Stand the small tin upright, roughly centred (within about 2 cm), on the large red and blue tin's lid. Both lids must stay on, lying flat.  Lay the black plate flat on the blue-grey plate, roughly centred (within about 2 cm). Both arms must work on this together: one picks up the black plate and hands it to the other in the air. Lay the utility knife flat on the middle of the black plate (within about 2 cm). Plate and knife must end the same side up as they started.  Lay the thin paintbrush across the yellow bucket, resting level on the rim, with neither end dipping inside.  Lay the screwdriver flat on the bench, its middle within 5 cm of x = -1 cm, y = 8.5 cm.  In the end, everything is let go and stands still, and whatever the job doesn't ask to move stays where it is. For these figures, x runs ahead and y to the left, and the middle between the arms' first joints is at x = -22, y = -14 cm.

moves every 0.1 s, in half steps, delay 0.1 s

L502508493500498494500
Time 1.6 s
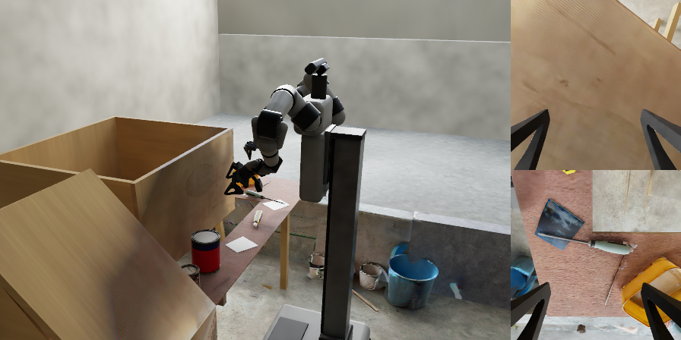C520 R505676766499600501406499535089e575588797 L472675684428562530498542409089e514590603

L503516486501496487500
L507536469502490471500
L508552454500484461500
L514570437499476449500
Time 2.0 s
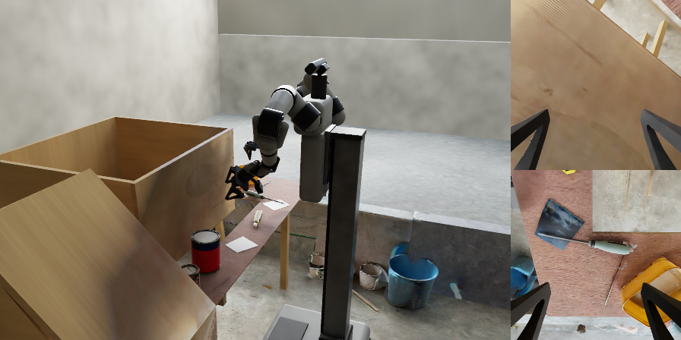C520 R505676766499600501406499535089e575588797 L473680679436572527508541409089e515588603

L518582426498472441500
L520588419493468438500
L520592415489464438500
L521596421487464439500
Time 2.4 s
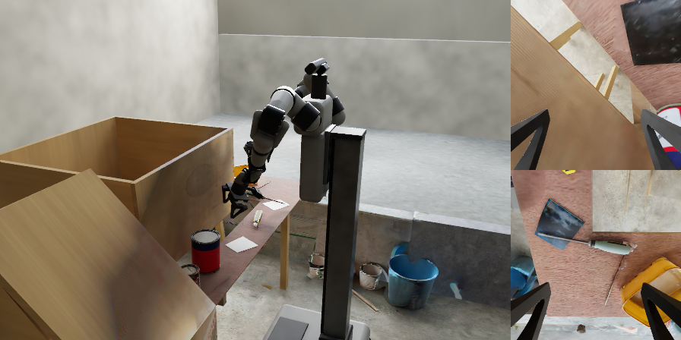C520 R505676766499600501406499535089e575588797 L475697664465593514542529414089e515587602

L522598425486466441500e462540517
L520592453488476459500e461550522
L515584479492486475500
L505556509500496489500
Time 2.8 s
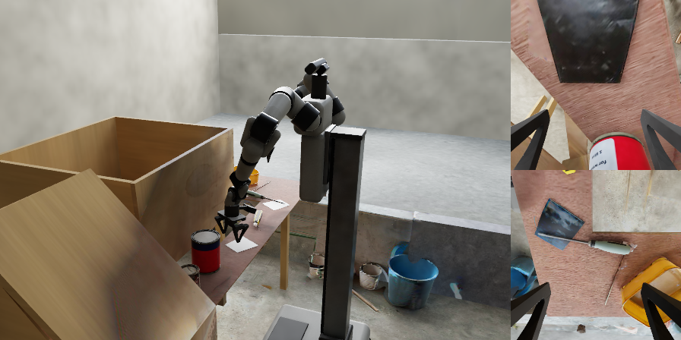C520 R505676766499600501406499535089e575588797 L478716648496600499566502425089e509594605

L508540514502500495500
L510520509
L505506502
L499498503
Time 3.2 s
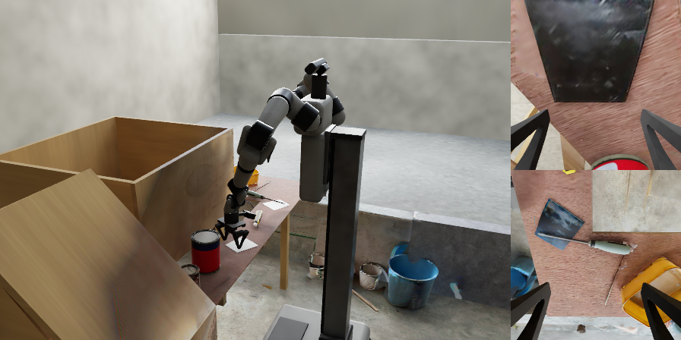C520 R505676766499600501406499535089e575588797 L480723649500600499566499425089e506600606

L498498505
L498498505
L498498505
L497498503
L497498503
L497498503
L497498503
L498498505
L497498503
L499498503
L500498504
L500500504
L500504504
L500512506
L501518508
L501522508
L500522506
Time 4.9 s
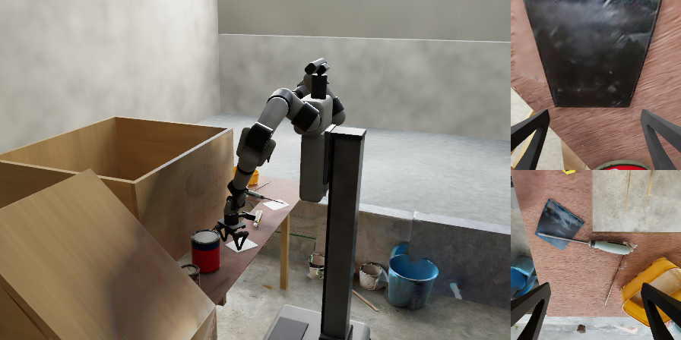C520 R505676766499600501406499535089e575588797 L479725650500600500566499425089e506602607

L499518503
L501514504
L500510504
L497506503
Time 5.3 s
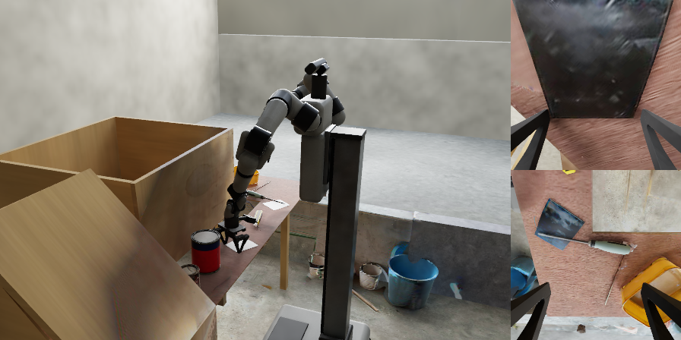C520 R505676766499600501406499535089e575588797 L480728651501600500566499425089e505605608

L496504501
L496504501
L498504501
L496504501
L498504501
L496504501
L498504501
L498504501
L498504501
L498504501
L496504501
L498504501
L496504501
L496504501500502500482
L498504501500502500482
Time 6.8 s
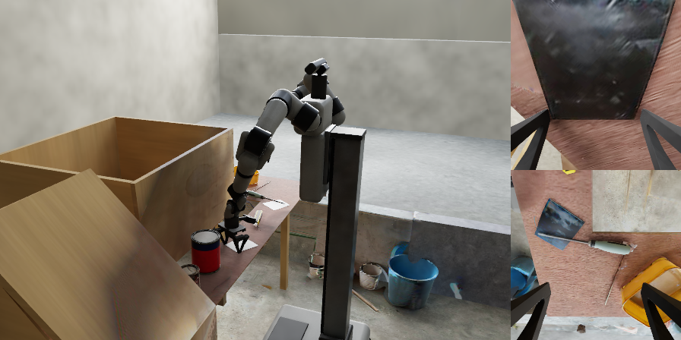C520 R505676766499600501406499535089e575588797 L479728651500600500566500425085e505605608

L500504496500500500491
L503504497499500498492
L503504497499500498492
L503504497
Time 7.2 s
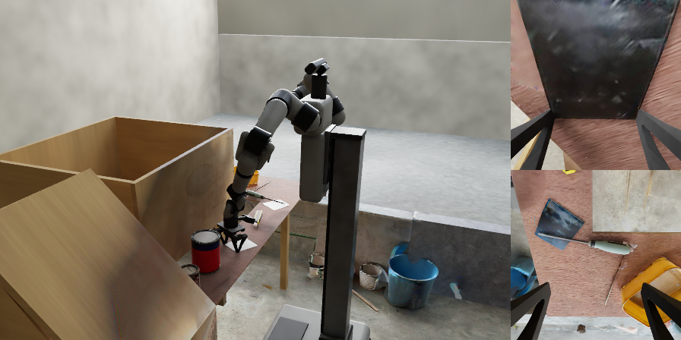C520 R505676766499600501406499535089e575588797 L479729651500600500566500425081e505605608

L503496497
L503486497
L504464499
L504444499
L499416486
L493398471
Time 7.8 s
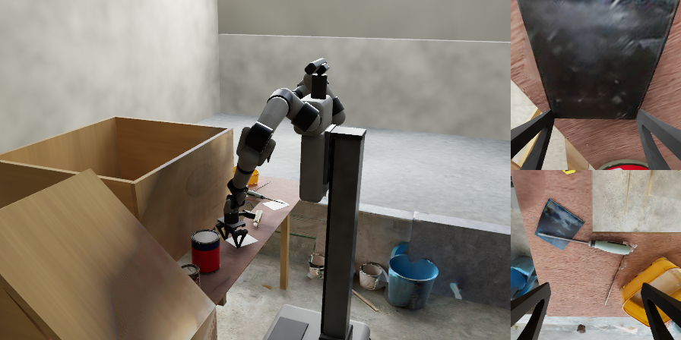C520 R505676766499600501406499535089e575588797 L479722651500600501566500424081e507599606

L486394430
L478396399
L480406398
L479412414
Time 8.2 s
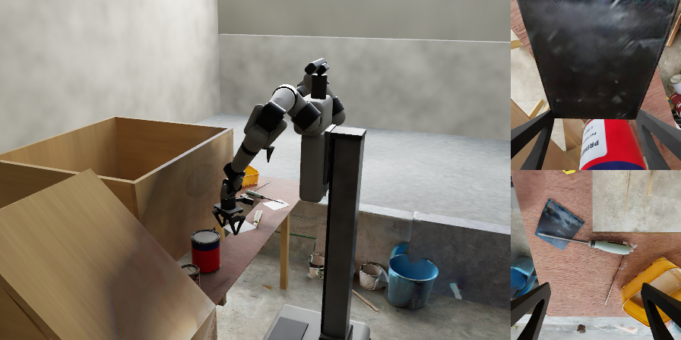C520 R505676766499600501406499535089e575588797 L477702639502600501565500424081e516582602

L483436446
L491458467
L498482484
L500492496
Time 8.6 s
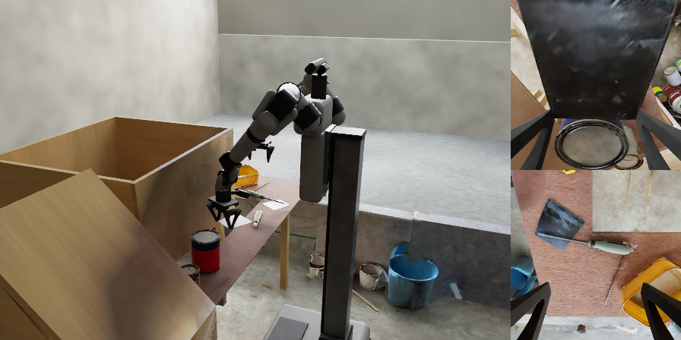C520 R505676766499600501406499535089e575588797 L474691629501600500566500424081e524573601

L499496498
hold
hold
hold
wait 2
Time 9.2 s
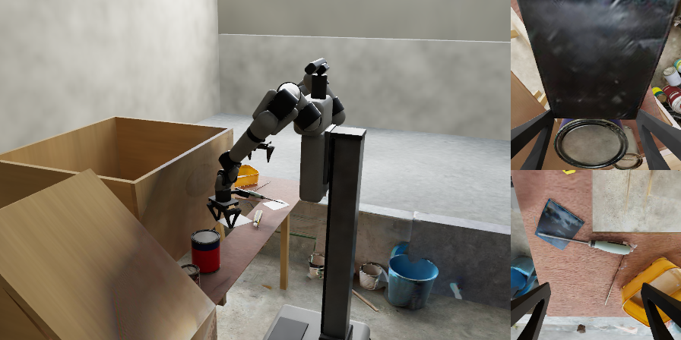C520 R505676766499600501406499535089e575588797 L474691629501600500566500425081e524573601

hold
R499508503500492500462
R500516504500484500462
R497534514503466501476
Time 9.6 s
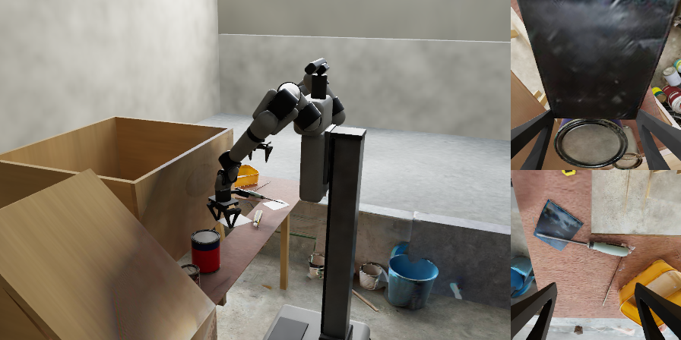C520 R504676766498600500405498532066e575588797 L474691629501600500566499425081e524573601

R503552518501452497500
R502568527503436497500e494500496
R503578529506428498500e487510499
R497580525504422500500
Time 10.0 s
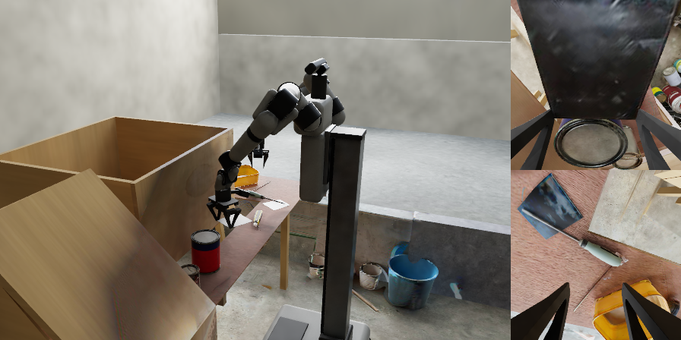C520 R505688770499600501400499494051e575589797 L474691629501600500566499425081e524573601

R482574520501420504500
R486578525503422501500
R490582519503422501500
R490570513503430501500
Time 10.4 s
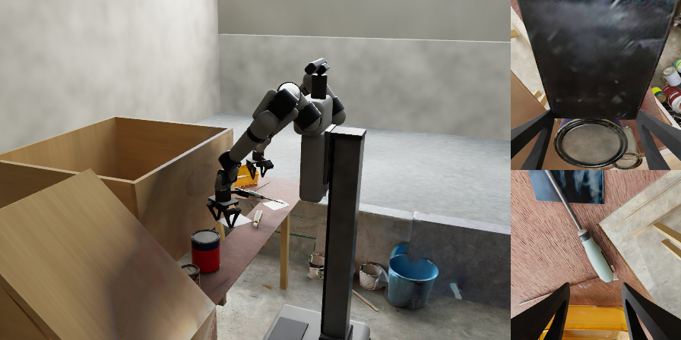C520 R503703775497600503420500441051e570595797 L474691629501600500566499425081e524573601

R488560509503442501500
R489542504501460502500
R492528501498474501500
R495512498498488501500
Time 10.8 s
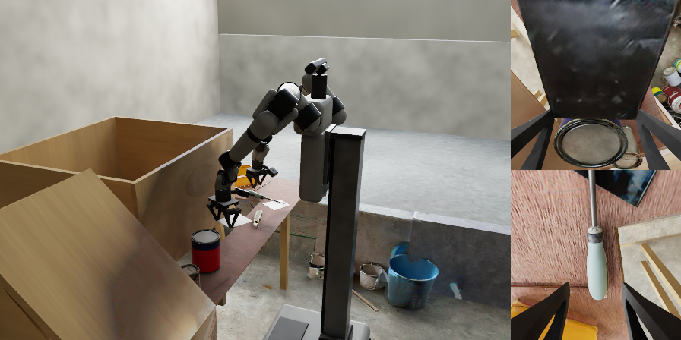C520 R502714778496600504446501416051e563602796 L474691629501600500566499425081e524573601

R493502498
R495500498
R497500497
R495500498
R497500497
R497500497
R497500497
hold
hold
R497500497
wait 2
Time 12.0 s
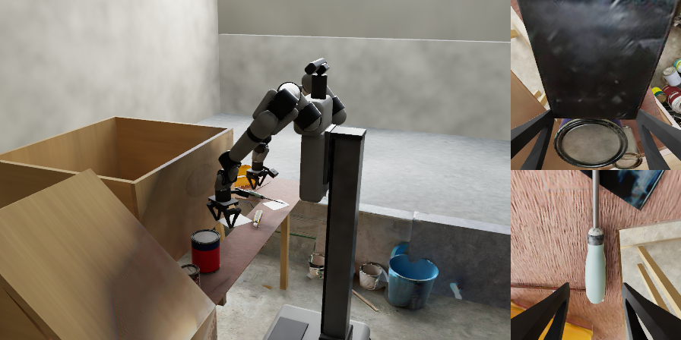C520 R502715778496600503449501414051e562603796 L474691629501600500566499425081e524573601

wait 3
R501512502
R503524501
R507548502
R505562502503502501500
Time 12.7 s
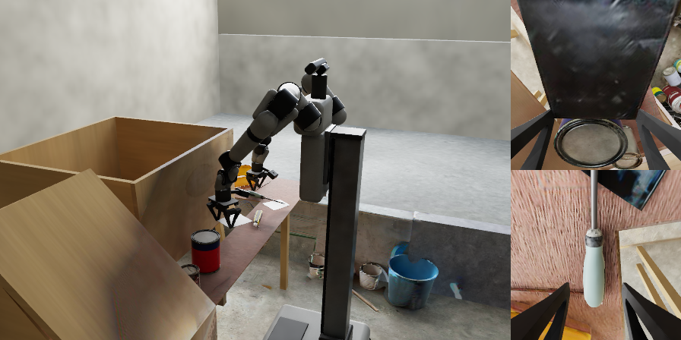C520 R502718778495600503449500414051e562605796 L474691629501600500566499425081e524573601

R504548500
R504528494
R498510501
R496502506
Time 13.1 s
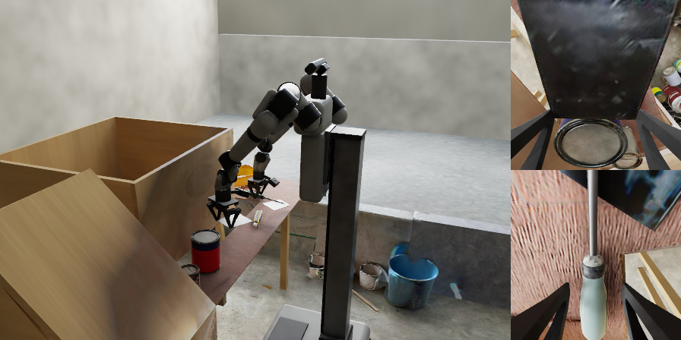C520 R503726776496600503449500414051e560611795 L474691629501600500566499425081e524573601

R498500505
R500500504
R500500504
R500500504
R500500504
R500500504
hold
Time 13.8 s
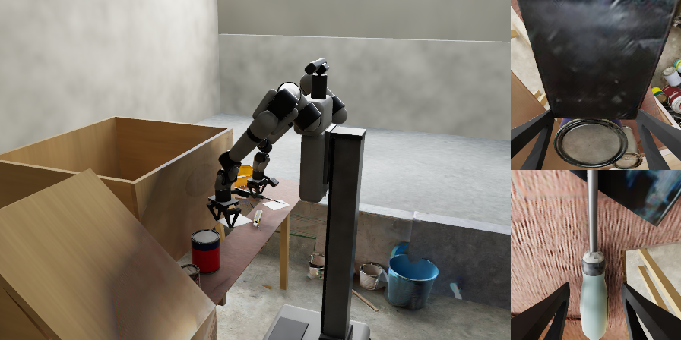C520 R503727777495600504449501414051e560611795 L474691629501600500566499425081e524573601

hold
hold
hold
R500500500500500500464
R502500499499500498464
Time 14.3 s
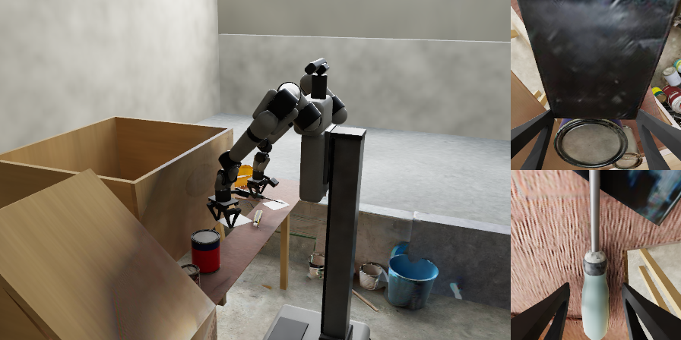C520 R503727777495600504448501414045e560611795 L474691629501600500566499425081e524573601

R502500499500500500477
R500500500500500500491
R502500499500500500491
R502500499500500500491
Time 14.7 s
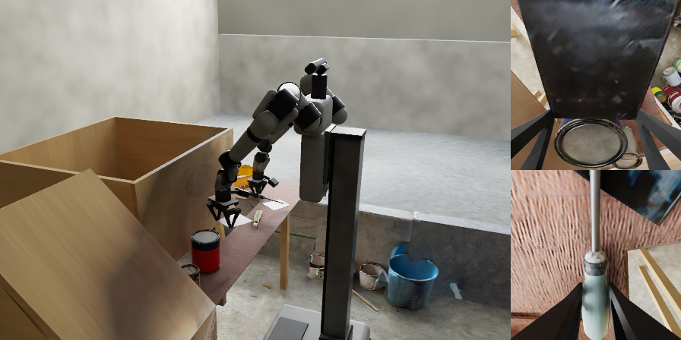C520 R503727777495600504448501414025e560610795 L474691629501600500566499425081e524573601

R502496499
R500490500
R500464500
R500440500
R495420472500514500490
R501420442499526496490
R497452394497536497490
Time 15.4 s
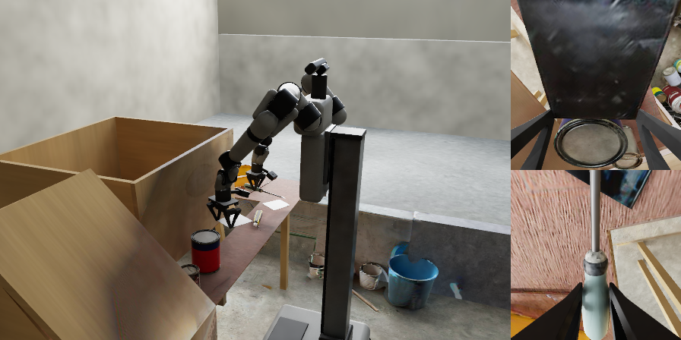C520 R501715774494600503443499418025e562605796 L474691629501600500566499425081e524573601

R492486374497544497490
R496506358494548496490
R505512341492546495490
R502508345493546494490
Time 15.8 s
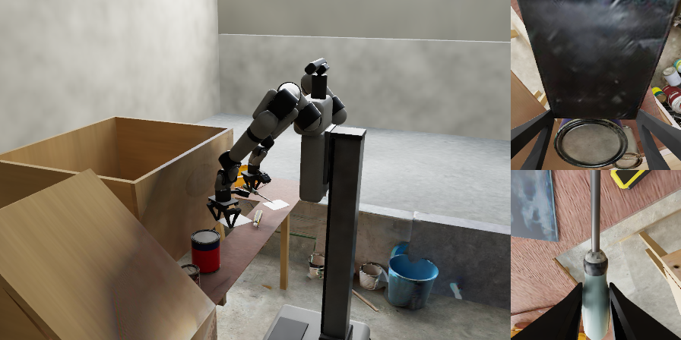C520 R497711751494600504420497441025e559609794 L474691629501600500566499425081e524573601

R497504344493548494490
R496504341492546495490
R499504337492544495490
R496504341492544497490
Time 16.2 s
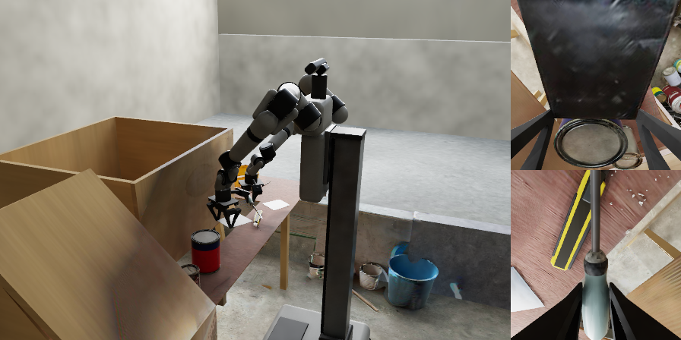C520 R495712723496600503404497473025e548627783 L474691629501600500566499425081e524573601

R495504345494546496490
R495506345494546496490
R495506345492544497490
R497530377492532497490
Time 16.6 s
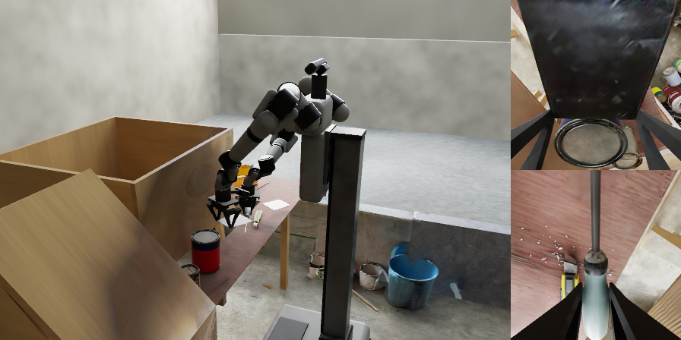C520 R493715696498600502400498508025e537643760 L474691629501600500566499425081e524573601

R502552407494522496490
R507558457497512497490
R504546483
R502524493
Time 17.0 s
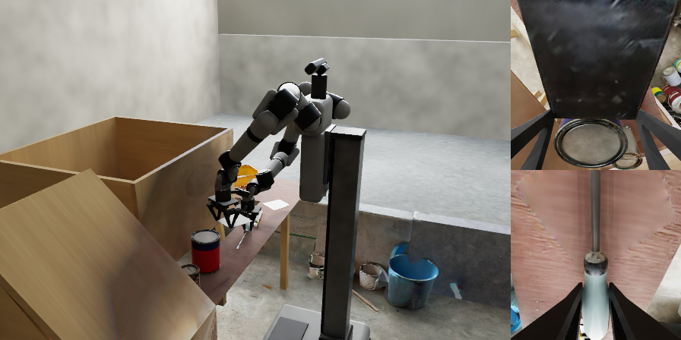C520 R494724681501600499402501522025e537652743 L474691629501600500566499425081e524573601

R500514500
R499506498
R498504501
hold
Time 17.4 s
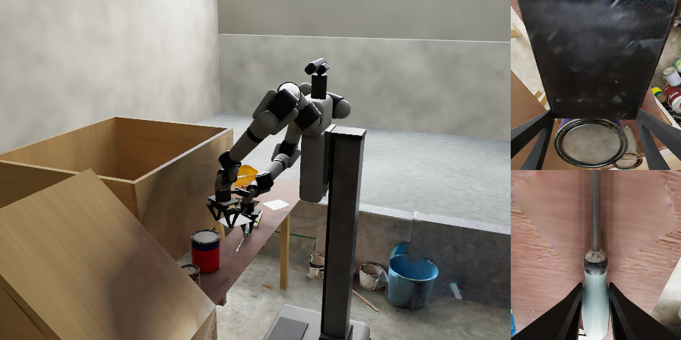C520 R494726681500600499402500522025e538654742 L474691629501600500566499425081e524573601

hold
R500502500500498500519
R500502500500498500519
R501486502500500500514
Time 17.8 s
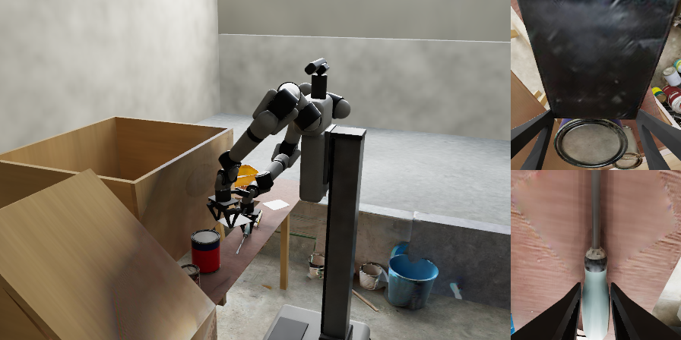C520 R493726680500600499402500521035e538654742 L474691629501600500566499425081e524573601

R501472502
R505440509495506498500
R515416516488510496500
R528430556469530491500 L505502513501502502490
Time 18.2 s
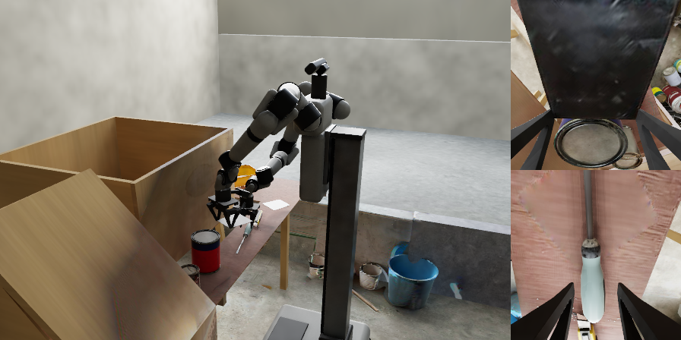C520 R492718681498600496403499525042e539652746 L474691629501600500566499425081e524573601

R545460592455548483500 L510504526503504501490
R559492619451558474500 L521506554507510502490
R574502606450552470500 L532512576507514502490
R574494591446548465500 L541516606511518502490
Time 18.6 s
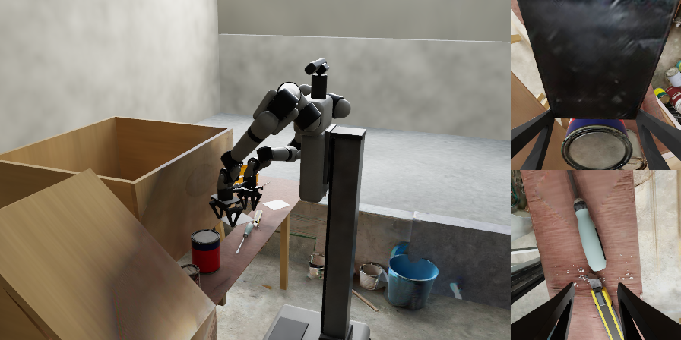C520 R497707698499594466417518552042e557657762 L477691634501600502563501422081e524574601

R570488591445546459500 L546518628514520503490
R569484585444540455500 L551518637517522504490
R564478582444538455500 L554518638517522504490
R561472579444536451500 L556520637516522502490
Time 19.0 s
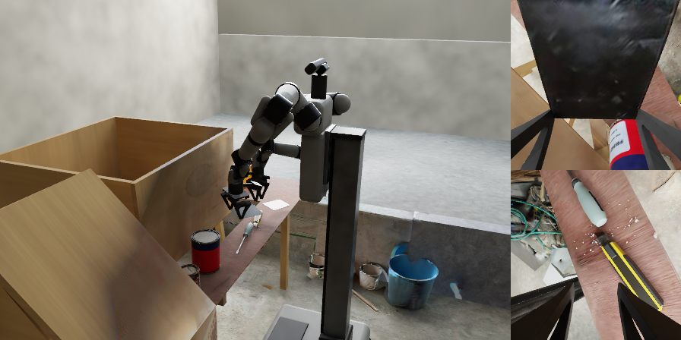C520 R506704719504574433447558562042e580660768 L485693658498599511552510415081e519579602

R555468580445532448500 L556520639516522502490
R547472572453524452500 L556520639515524505490
R537472572462518457500 L560520638515524505490
R521474550473512470500 L563518641514522503490e431582559
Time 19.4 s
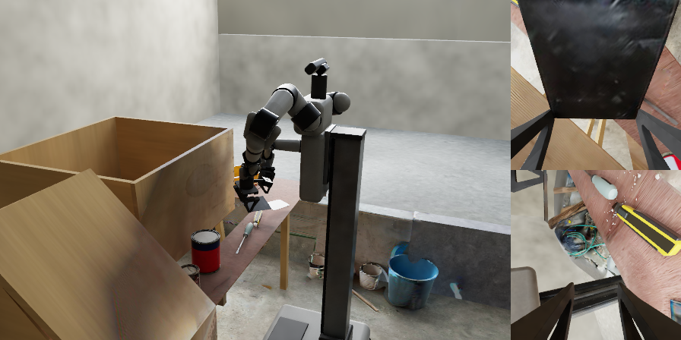C520 R516699734507544411484589543042e587655776 L494697684497598521537521410081e508592607

R512480536484508481500 L563516641515522505490e433584571
R506486515490502491500 L555514640516524507490
R503490503 L540510637516520509490
R501490497 L534504614510512505490
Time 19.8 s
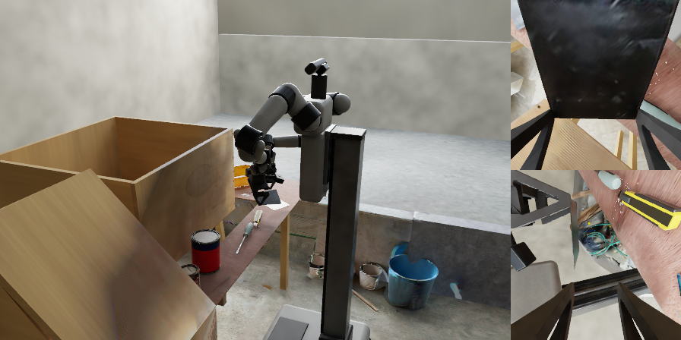C520 R518697741507535407497594535042e586649783 L505700711497595531523530407081e497608619

R500490496 L521496597507506502490
R502492495e499484513 L501490575
R502492495e498482516 L496492555
L501494536
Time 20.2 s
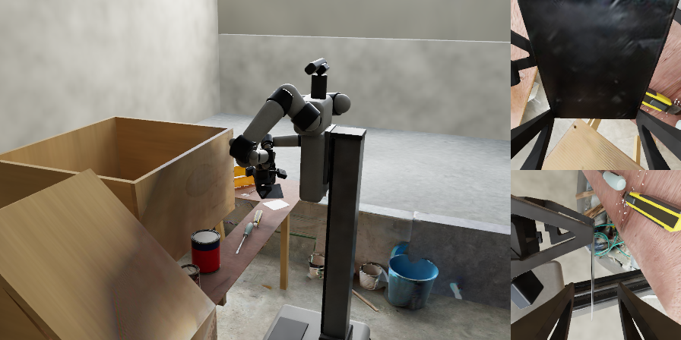C520 R518696740507533406497594533042e585648784 L508700728497594534518534408081e492618630

L501498523
R501496497 L500500511
R501496497 L500502504
hold
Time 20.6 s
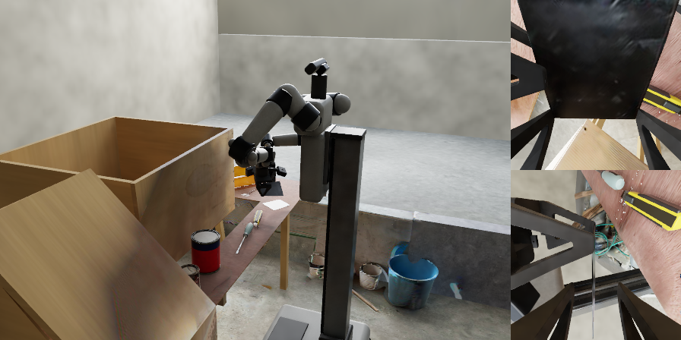C520 R518696741507534406497594534042e585647785 L508699732497594535517535408080e491620633

hold
hold
hold
hold
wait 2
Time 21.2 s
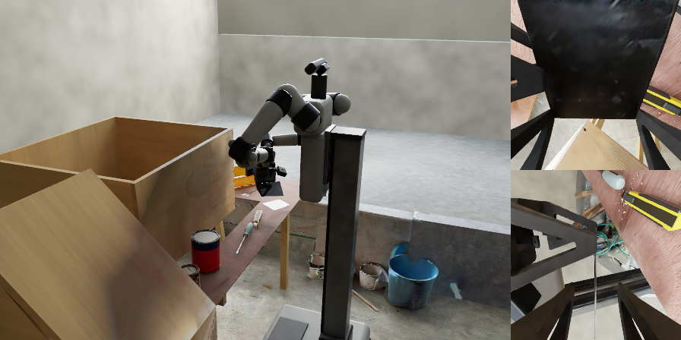C520 R518696741507534406497594533042e585646785 L508699732497594535518535408080e491621633

hold
R500500500500500500460
R500500500500500500460
R502500499500500500471
R502500499500500500491
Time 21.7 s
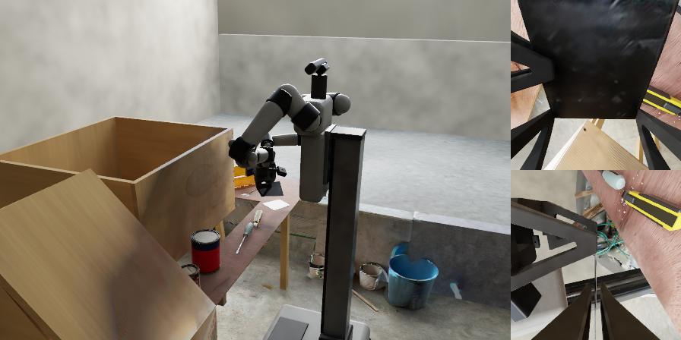C520 R518696741508534406497594533005e585646785 L508699732497594535518535408080e491621634

hold
hold
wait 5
L500498500500500500514
L500498500500500500511
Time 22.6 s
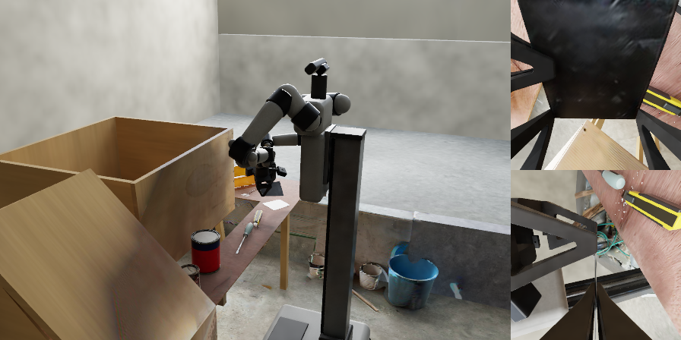C520 R518696741508534406497594533002e585646785 L508699732497594535518535408081e491621633

L500488496500500500509
L501478491
R501504508503502501498e501484513 L502456484
R505510519e503476518 L501444476
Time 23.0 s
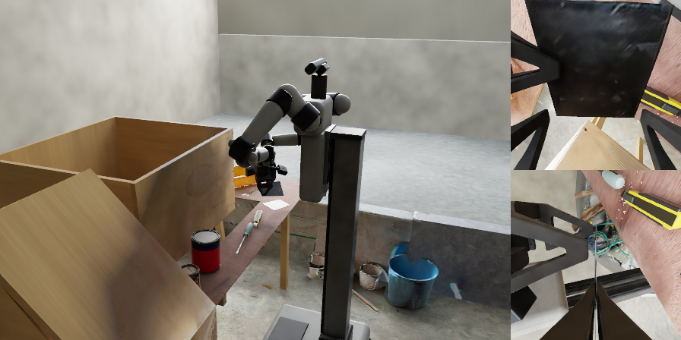C520 R519696741507533406497594533002e585646785 L509696732498594535518535408089e492620633

R514528548510506498498 L498452477
R521534565513508499498 L499468481
R526550584517514500498 L503488486e495472498
R536564593516516498498e526468518 L503496492e493478505
